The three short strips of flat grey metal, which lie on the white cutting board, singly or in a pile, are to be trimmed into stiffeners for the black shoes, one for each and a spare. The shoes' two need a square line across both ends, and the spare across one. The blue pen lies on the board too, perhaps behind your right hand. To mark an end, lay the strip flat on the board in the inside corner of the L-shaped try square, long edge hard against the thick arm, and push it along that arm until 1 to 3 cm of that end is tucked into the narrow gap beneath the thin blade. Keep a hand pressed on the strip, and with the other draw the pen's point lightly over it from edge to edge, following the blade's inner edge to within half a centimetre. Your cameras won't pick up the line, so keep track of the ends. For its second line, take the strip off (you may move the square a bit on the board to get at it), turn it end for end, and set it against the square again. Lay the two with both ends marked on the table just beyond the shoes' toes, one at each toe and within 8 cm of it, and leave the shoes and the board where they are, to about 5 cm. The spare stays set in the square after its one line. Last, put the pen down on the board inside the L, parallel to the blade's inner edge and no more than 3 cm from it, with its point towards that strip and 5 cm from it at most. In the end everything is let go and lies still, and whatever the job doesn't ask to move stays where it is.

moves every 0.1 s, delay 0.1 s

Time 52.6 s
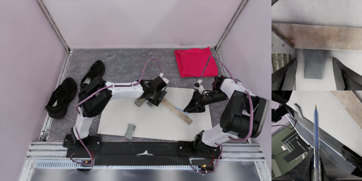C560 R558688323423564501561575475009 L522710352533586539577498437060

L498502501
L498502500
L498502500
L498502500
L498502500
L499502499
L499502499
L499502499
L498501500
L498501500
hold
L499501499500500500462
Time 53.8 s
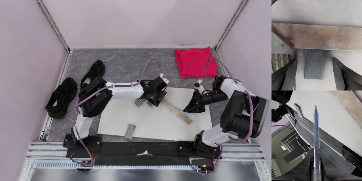C560 R558688323423564501561575475009 L522710352533586539577499436060

L499501499500500500462
L500501498499500500473
L499501499499500500485
L499501499499500500485
L499501499500500500485
L498500497
L497499495
L492497492
L488495488
L484485483
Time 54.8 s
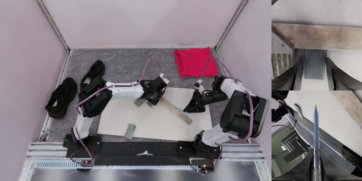C560 R558688323423564501561575475009 L522710352534585540577499436038

L482474478
L485463478
L491451480
L498452488501490495490
L503456494502482493490
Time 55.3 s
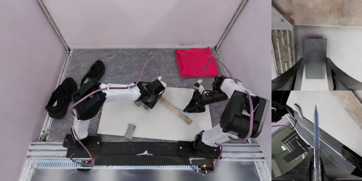C560 R558688323423564501561575475009 L515707344527589536576503435037

L508464498503464492490
L510471500504449492490
L510477500504437492490
L506488499503430494490
L498498498502429496490
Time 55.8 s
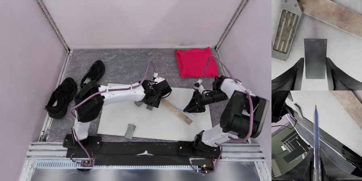C560 R558688323423564501561575475009 L519700342508588546598501480037

L492500498502431497490
L491504498503446497490
L491508499504459498490
L492511499505475498490
L497512501505485498490
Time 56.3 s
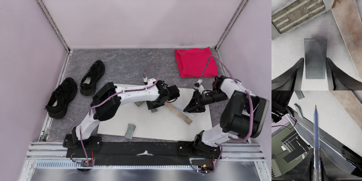C560 R558688323423564501561575475009 L517707340480588542592503539037

L501508502505491497490
L501506503504494497490
L501504503504496498490
L501501503504497498490
L501499503504497498490
